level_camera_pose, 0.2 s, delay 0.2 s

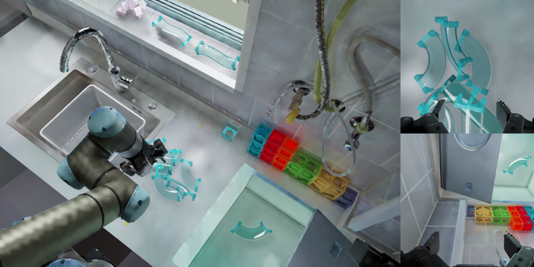R 316 527 40, 30 87 38, -82 3 57, 88. L -152 876 355, 22 97 4, -83 21 -51, 71. Camera 1156, 0 88 47, 100 0 0
R579632260530587538418503557088 L462719339522597504417521449071

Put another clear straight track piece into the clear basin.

L462720339522598504417521449071
